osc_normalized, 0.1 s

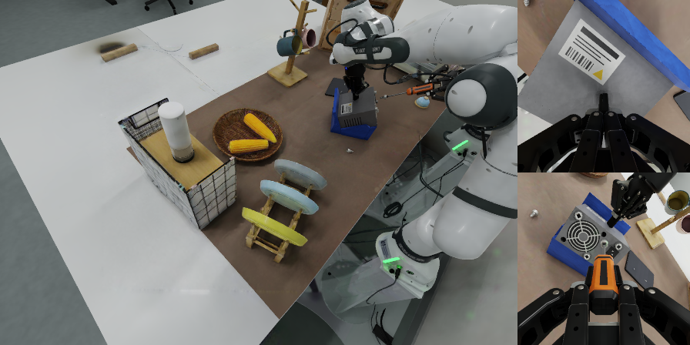R 305 -33 225, 73 42 -54, 68 -52 52, 25. L 485 68 133, -36 -19 -91, 88 -40 -26, 0. Camera 254 958 743, 34 -44 -83, -72 -69 8

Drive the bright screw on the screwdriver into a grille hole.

[0.003, 0.002, -0.002, 0.000, 0.000, 0.000, 0.99, 0.000, 0.000, 0.000, 0.000, 0.000, 0.000, 1.00]
